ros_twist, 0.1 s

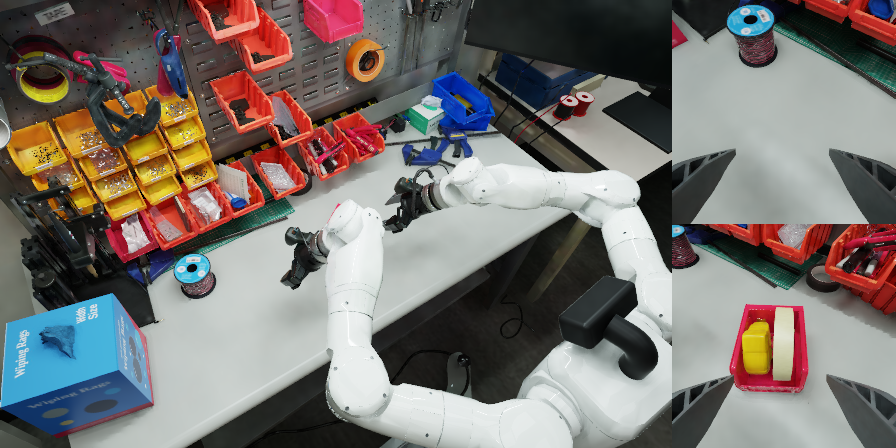R 594 -28 137, 59 37 -72, 54 -84 0, 81. L 604 275 138, 47 30 -83, 53 -85 -1, 81. Camera 41 565 1125, 49 -37 -79, -59 -80 1

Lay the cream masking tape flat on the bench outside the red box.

right_twist: {linear: {x: 0.052, y: 0.031, z: -0.034}, angular: {x: 0.00, y: -0.01, z: -0.09}}
right_gripper: {position: 0.066}
left_twist: {linear: {x: 0.000, y: 0.000, z: 0.000}, angular: {x: 0.00, y: 0.00, z: 0.00}}
left_gripper: {position: 0.081}
